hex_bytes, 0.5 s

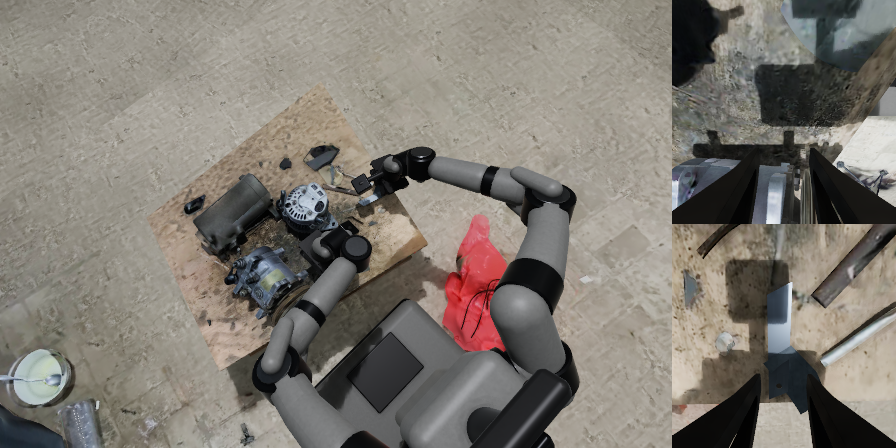R 124 1125 475, -16 98 -7, -46 -1 89, 33. L -50 1088 248, -15 98 -14, 68 0 -73, 37. Camera 1160, 0 95 31, 100 0 0

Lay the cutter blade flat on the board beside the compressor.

7FF7F08747FC7EF832A3A800800800800800800950
